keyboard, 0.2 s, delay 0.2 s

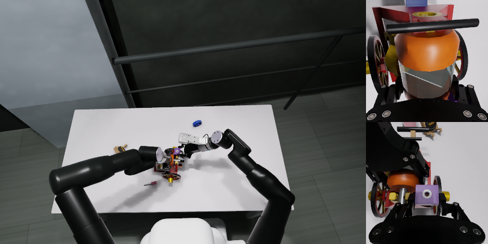R -13 1123 416, -72 69 7, 9 -1 100, 35. L -66 1149 378, 26 94 21, 10 -25 96, 61. Camera 1277, 0 89 46, 100 0 0

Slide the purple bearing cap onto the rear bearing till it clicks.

R> s4 x15 L> x17
